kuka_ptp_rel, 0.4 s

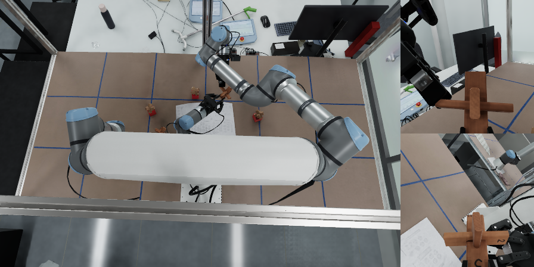R joints 55 1 26 -165 142 110, 537 -108 348, -83 -1 -56, -46 57 67, 27. L joints -19 -134 -91 -152 -64 -16, 475 -107 309, 67 -66 -33, -73 -67 -14, 28. Camera -181 -4 1635, 30 1 -95, 3 -100 -1

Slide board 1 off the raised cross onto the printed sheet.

R: GRIP(0.0)
L: PTP_REL {A1 -0.60, A2 0.17, A3 -0.23, A4 0.20, A5 -1.78, A6 -0.66}
L: GRIP(0.0)
